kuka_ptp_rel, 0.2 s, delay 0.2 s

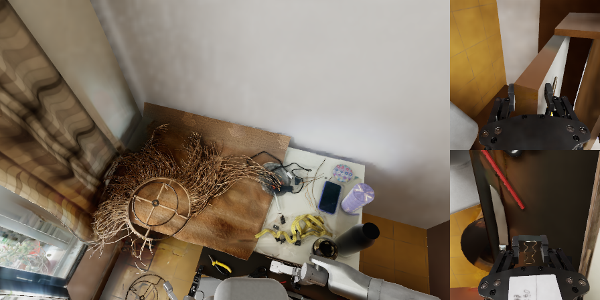R joints 38 73 -94 -126 30 53 8, 172 -237 -35, 3 9 -100, 95 -30 0, 28. L joints 37 11 10 -69 -89 4 -35, 215 182 -146, 87 -26 -41, 40 -12 91, 39. Camera 53 44 1311, 49 1 -87, 0 -100 -1

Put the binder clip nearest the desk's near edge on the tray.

R: PTP_REL {A1 -0.69, A2 -0.78, A3 -0.45, A4 2.02, A5 -0.42, A6 -1.51, A7 -0.28}
R: GRIP(0.0)
L: GRIP(0.0)
